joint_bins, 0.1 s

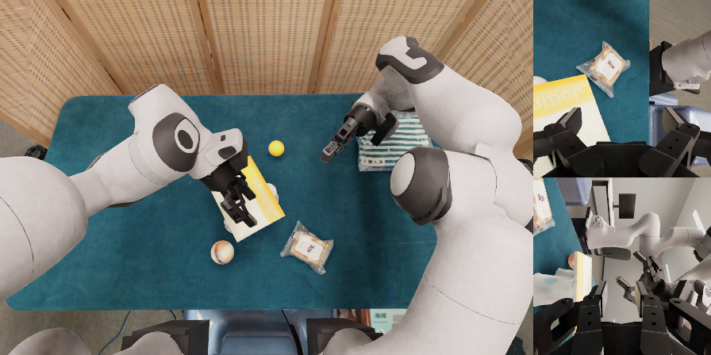R joints -19 59 7 -71 39 50 80, 495 -202 187, -71 70 0, 0 0 100, 30. L joints -51 -3 33 -140 -42 113 39, 341 -6 205, -42 -52 -74, -85 -6 53, 85. Camera 161 -41 851, 37 0 -93, -1 -100 -1

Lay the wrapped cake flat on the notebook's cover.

128 128 128 127 128 128 128 91 121 132 116 128 138 144 123 255
